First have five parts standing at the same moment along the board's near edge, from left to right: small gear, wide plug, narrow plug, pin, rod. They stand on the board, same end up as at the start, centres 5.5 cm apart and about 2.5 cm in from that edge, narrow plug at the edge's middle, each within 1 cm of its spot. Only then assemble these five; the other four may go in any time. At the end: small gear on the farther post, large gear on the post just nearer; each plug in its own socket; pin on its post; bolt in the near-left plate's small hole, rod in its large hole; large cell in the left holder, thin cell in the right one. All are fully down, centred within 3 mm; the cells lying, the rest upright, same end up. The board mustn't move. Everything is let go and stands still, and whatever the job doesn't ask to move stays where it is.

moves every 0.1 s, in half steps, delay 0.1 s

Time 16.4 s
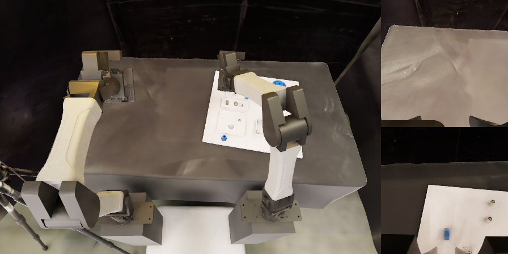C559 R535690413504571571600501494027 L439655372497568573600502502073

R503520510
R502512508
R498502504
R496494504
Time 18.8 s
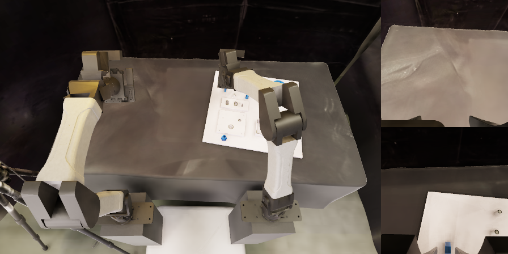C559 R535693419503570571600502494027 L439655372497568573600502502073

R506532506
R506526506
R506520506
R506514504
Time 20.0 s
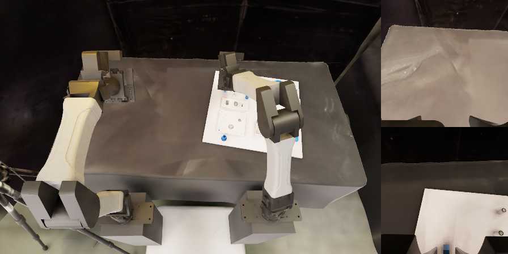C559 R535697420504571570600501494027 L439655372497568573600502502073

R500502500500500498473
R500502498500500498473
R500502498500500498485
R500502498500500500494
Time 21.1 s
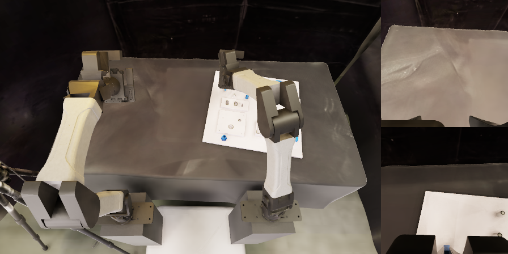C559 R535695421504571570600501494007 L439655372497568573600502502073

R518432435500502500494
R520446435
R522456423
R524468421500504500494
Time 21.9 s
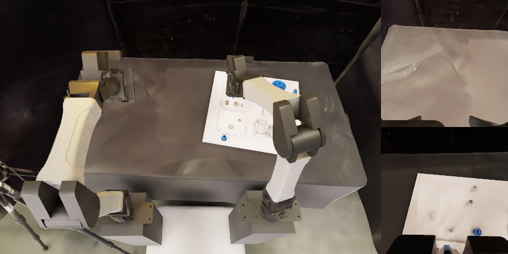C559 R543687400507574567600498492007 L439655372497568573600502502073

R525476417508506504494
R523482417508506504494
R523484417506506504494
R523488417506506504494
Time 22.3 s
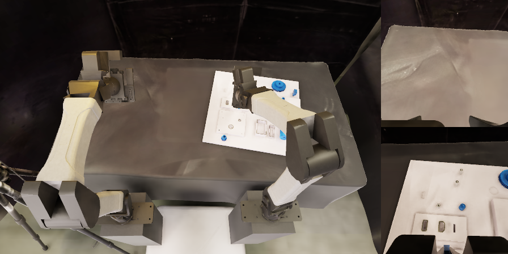C559 R547687388508573568599498490007 L439655372497568573600502502073

R521492417506506504494
R523498413504506504494
R523502413504504504494
R523508411502504504494
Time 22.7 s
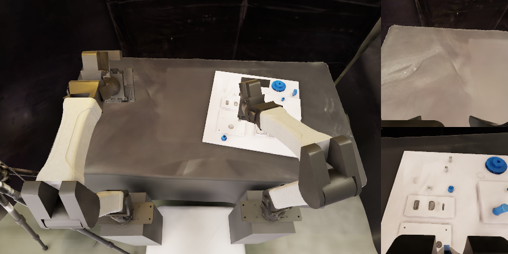C559 R552686375509572569599499488007 L439655372497568573600502502073

R523512409
R523522413500504502494
R521528419
R518532427
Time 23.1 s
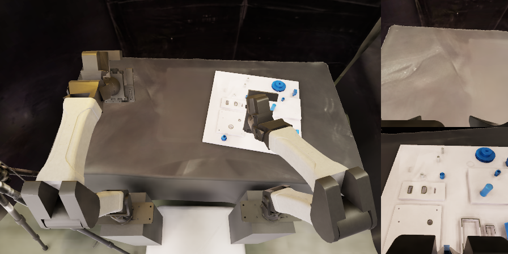C559 R555688364510570571599500486007 L439654372497568573600502502073

R513528439496504502494
R511522449
R506524462
R504528472
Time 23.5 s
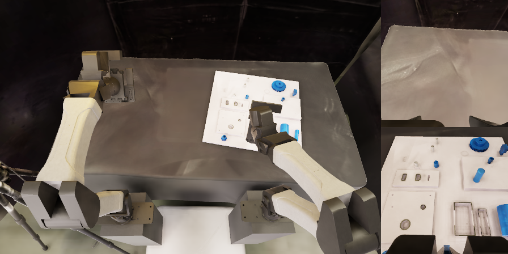C559 R558691356510570571599500485007 L439654372497568573600502502073

R501530480
R499528486
R496520494
R496520496
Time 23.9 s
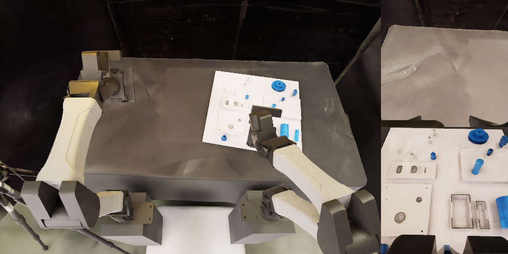C559 R559695354511572569599499485007 L439654372497568573600502502073

R496520496
R496516496
R496512496
R494506496
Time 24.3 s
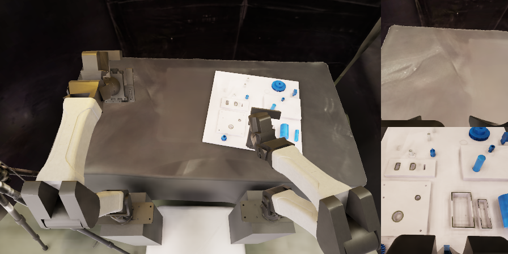C559 R559697354511572569599499485007 L439654372497568573600502502073

R496504496
R496506494
R496506494
R496504494
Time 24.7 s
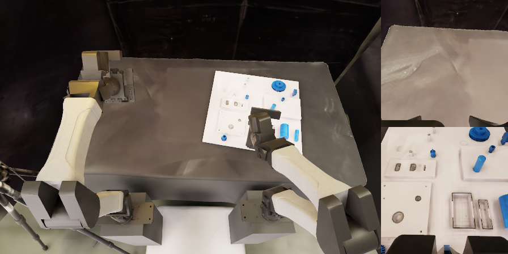C559 R558697354511571569599500485007 L439654372497568573600502502073

R498500496
hold
hold
hold
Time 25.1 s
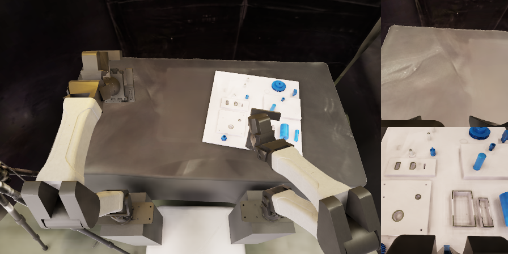C559 R558698354511571569599500484007 L439654372497568573600502502073

hold
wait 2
R498502498498498500517
R498502498498498500517
R498502498498498500516
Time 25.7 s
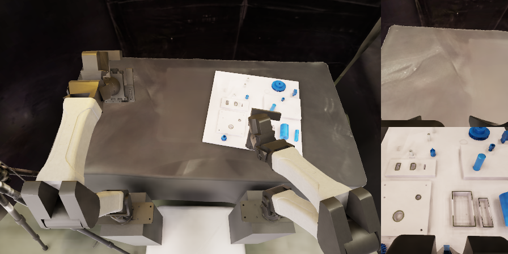C559 R558697354511571570599501484016 L439654372497568573600502502073

hold
hold
hold
hold
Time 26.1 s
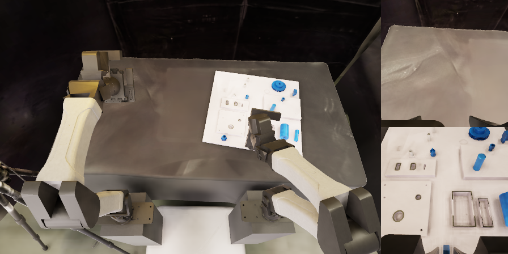C559 R558697354511571570599501484021 L439654372497568573600502502073

hold
R500492500
R502482500
R502468500
R502452506
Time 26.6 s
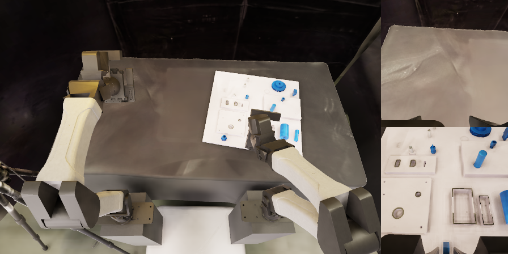C559 R558698352510573568599500485021 L439654372497568573600502502073

R507422516
R513402519
R534386534502502498507
R556380545500502498507
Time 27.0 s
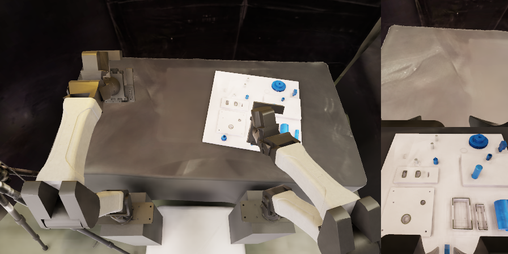C559 R558687355509571569599502485023 L439654372497568573600502502073

R567412552
R565452552494496496500
R559482547490492495500
R540492534492490498500
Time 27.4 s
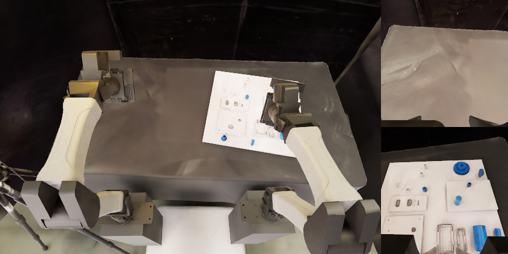C559 R569672364513570570598501480029 L439654372497568573600502502073

R541488546498490498500
R547488559502492498500
R560492571504496498500
R548490565508496496500
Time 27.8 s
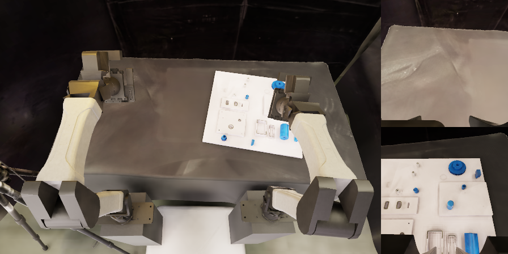C559 R577674369512574566598500482029 L439654372497568573600502502073

R548490569512494497500
R552490575512494497500
R567496588512498497500
R556492575512498497500
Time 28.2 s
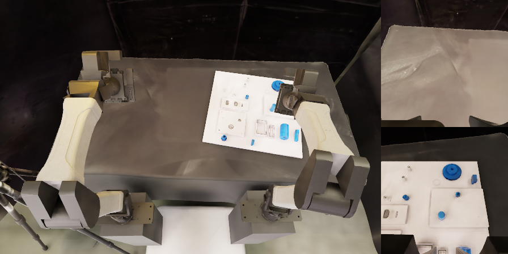C559 R584677377511575565599501483029 L439654372497568573600502502073

R554496573514498495500
R556498575514496495500
R567506586514498495500
R558502571512500497500
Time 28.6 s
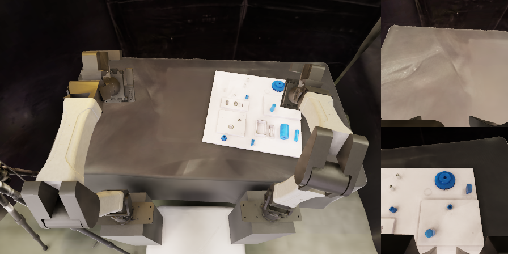C559 R591681385510575565599501484029 L439654372497568573600502502073

R556504571512498495500
R558504575512498495500
R569510586512498495500
R560508569510500495500
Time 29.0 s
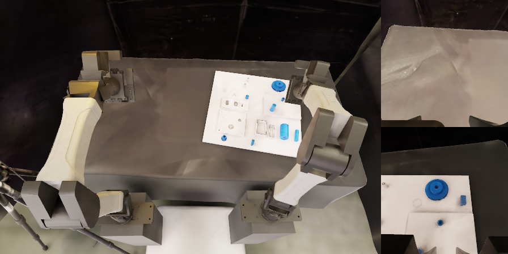C559 R598685394510575566599501484029 L439654372497568573600502502073

R555508561510500495500
R549502559510500497500
R549502563510500497500
R549502557510500497500
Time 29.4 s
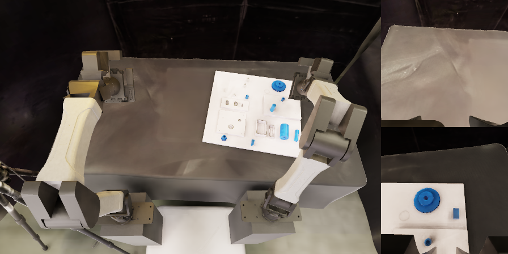C559 R604689401510574566599501484029 L439654372497568573600502502073

R544502545508500496500
R538502538508500496500
R534500536508502496500
R530498530508502496500
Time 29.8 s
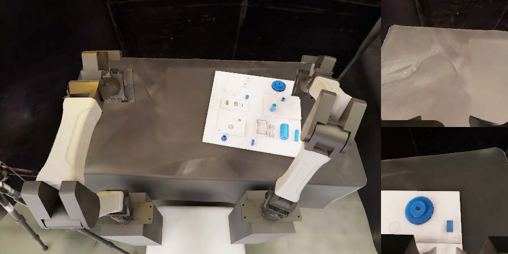C559 R608691406510574567599501485029 L439654372497568573600502502073

R527500526508502496500
R525504521506502496500
R523508519506502496500
R523512517506502496500
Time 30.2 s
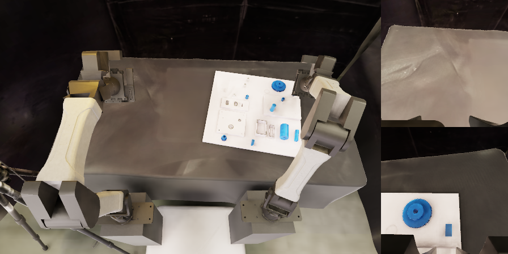C559 R609692407510574567599501485029 L439654372497568573600502502073

R521508517506502496500
R521506515506502496500
R519506511504502496500
R520508509
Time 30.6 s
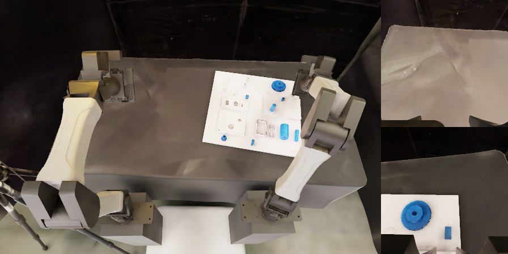C559 R609692408510573568599501485029 L439654372497568573600502502073

R520508509
R518508509
R516506507
R512500507
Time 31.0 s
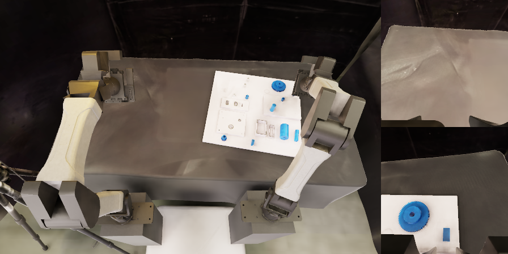C559 R610694408510573568599500484029 L439654372497568573600502502073

R508494506
R506492504
R504494504
R502496502
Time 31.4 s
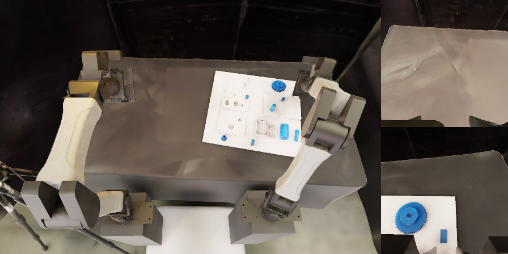C559 R611694409511572569599500484029 L439654372497568573600502502073

R502496502
hold
hold
hold
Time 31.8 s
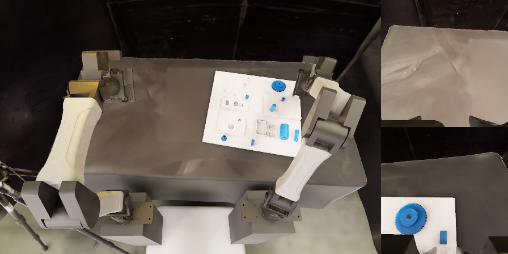C559 R611693409511571569599500484029 L439654372497568573600502502073

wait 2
R497506510
R497508520
R495510526
R493512522
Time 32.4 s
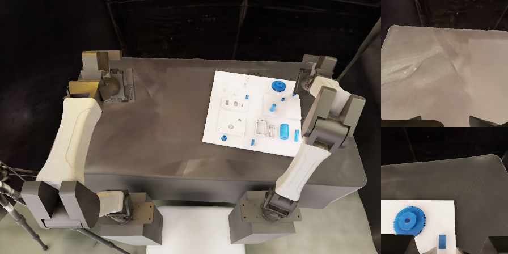C559 R612693411512571570599499484029 L439654372497568573600502502073

R489514513
R485516511
R485518509
R487522511
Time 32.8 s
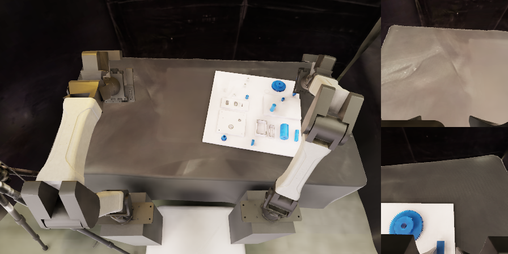C559 R613694413512571569599499484029 L439654372497568573600502502073

R487526509
R488524503
R486522499
R486512499
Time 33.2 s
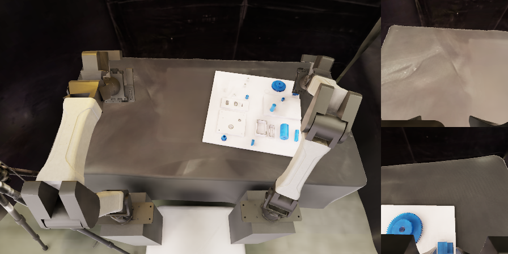C559 R613697415512571570599499484029 L439654372497568573600502502073

R486506499
R486506499
R486506499
R486506499
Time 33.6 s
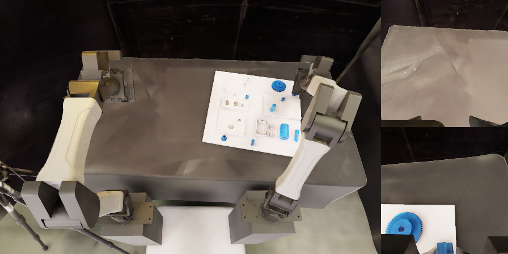C559 R613697415512571569599499484029 L439654372497568573600502502073

R490506499
R494506498
R498506496
R500506496
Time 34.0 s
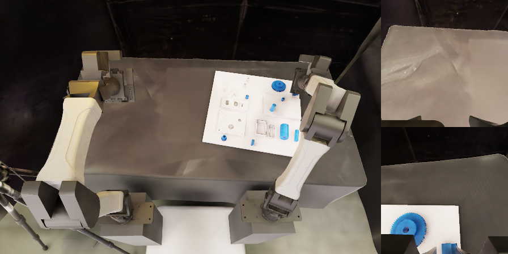C559 R611697415511571569599500484029 L439654372497568573600502502073

R500506496
R500506496
R500504496
hold
hold
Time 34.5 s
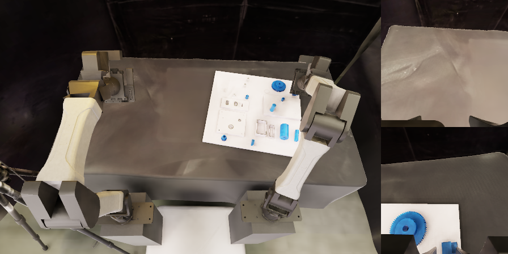C559 R611698415511572569599500484029 L439654372497568573600502502073

hold
hold
R502498500502500500472
R502498500502500500472
R502498500500500500485
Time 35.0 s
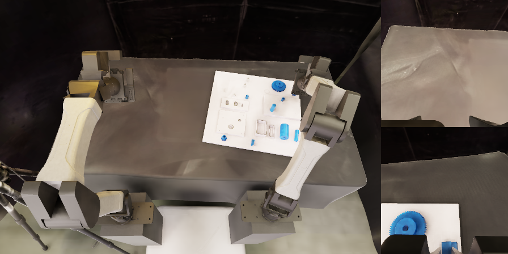C559 R611698415511571569599500484008 L439654372497568573600502502073

hold
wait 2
R500484498
R500468498
R500448498
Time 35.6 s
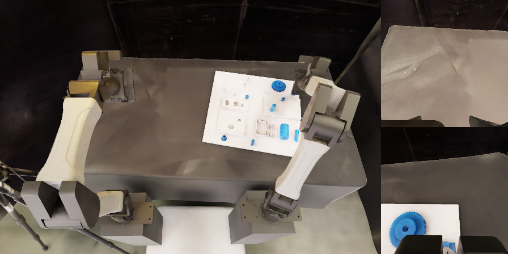C559 R611698415511571569599500484000 L439654372497568573600502502073

R500428498
R485406487
R469390474
R452390457506500498500
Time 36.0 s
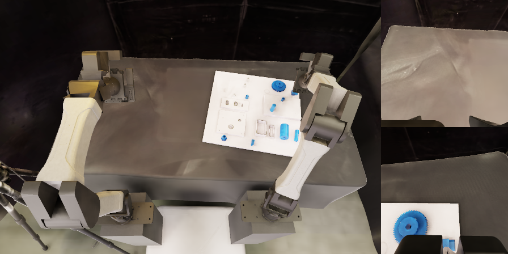C559 R610693413511574567599500484000 L439654372497568573600502502073

R437404450506500498500
R427434440
R426464432
R430478430
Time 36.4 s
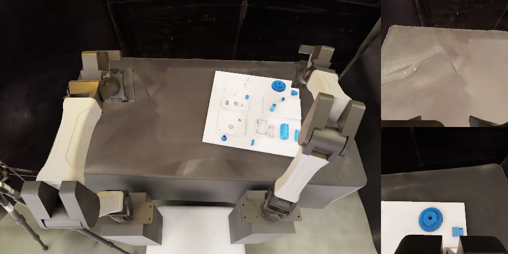C559 R602680407511571570599500485000 L439654372497568573600502502073

R432478430
R434474432
R434472434
R433476436
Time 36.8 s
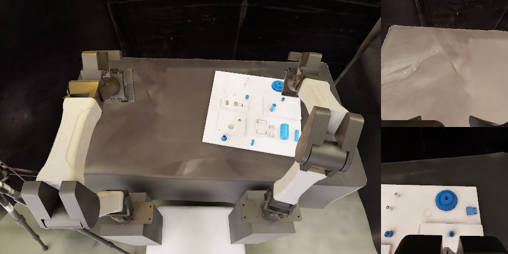C559 R589679396510572568599500486000 L439654372497568573600502502073

R435482436504504500500
R436490434
R438494434
R437496436502504502500
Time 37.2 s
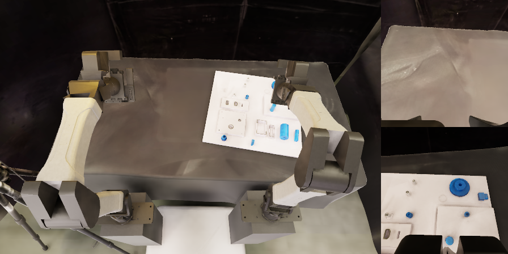C559 R579678387509572569599500487000 L439654372497568573600502502073

R437498436
R440502434502506502500
R440508434502508502500
R442512435500508502500
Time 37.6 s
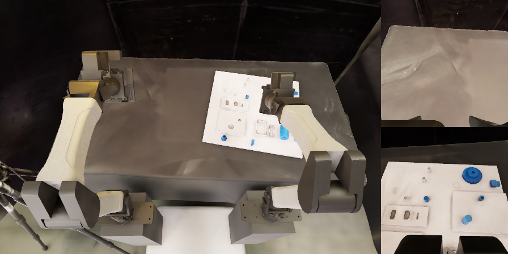C559 R567679378508572569599500488000 L439654372497568573600502502073

R443516437500508502500
R467508454500508500500
R468512456502510500500
R465518454502510500500
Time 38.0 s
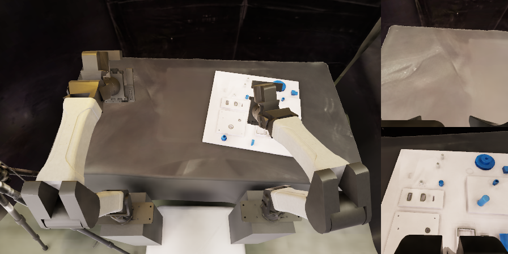C559 R557682369508573568599500489000 L439654372497568573600502502073

R451526443502508500500
R466516458504506502500
R476518467504510502500
R479520473506512502500
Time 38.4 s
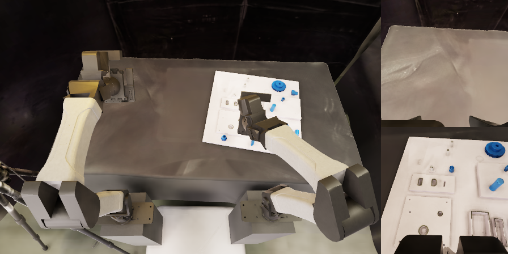C559 R550687362508573568599500489000 L439654372497568573600502502073

R474526470504508502500
R473522474506506502500
R479514487508508504500
R484504497510508505500
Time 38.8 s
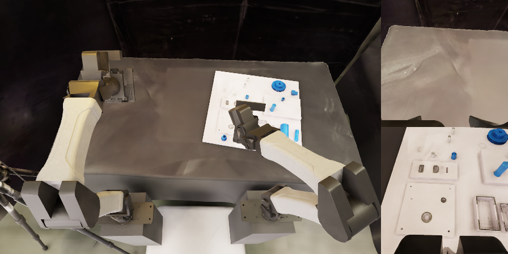C559 R546693356509574566599498488000 L439654372497568573600502502073

R492506504510506505500
R498508508508506502500
R498512508506504502500
R496512508506502502500
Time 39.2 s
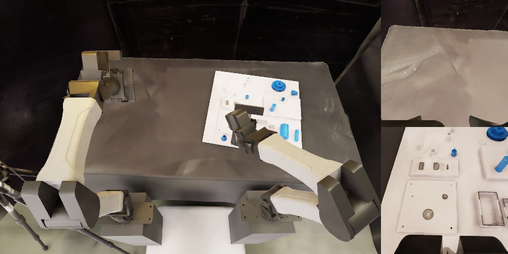C559 R545695355511573567599499486000 L439654372497568573600502502073

R494508508506502502500
R496508508506500502500
R494510508506500502500
R496506508506500502500
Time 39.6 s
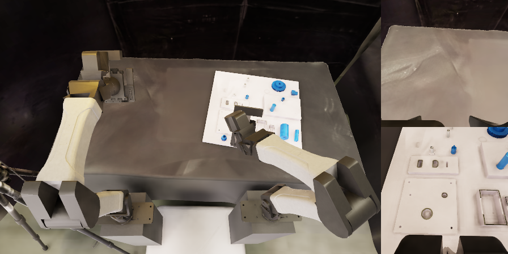C559 R545697355511573567599499485000 L439654372497568573600502502073

R496502508
R496496508
R496494508
R496496506
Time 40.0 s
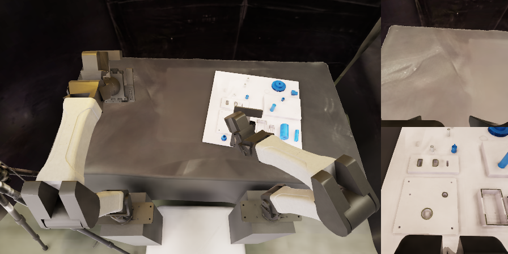C559 R545698355511573568599499485000 L439654372497568573600502502073

R496496504
R498498504
hold
hold
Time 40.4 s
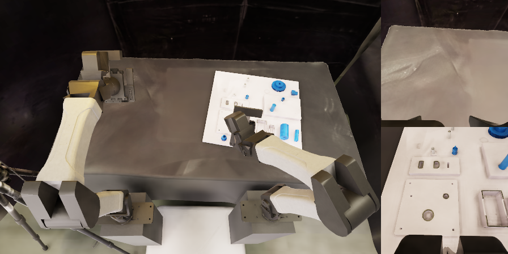C559 R544698356510572569599500485000 L439654372497568573600502502073

hold
hold
R517474513500500500540
R535450526500500500540
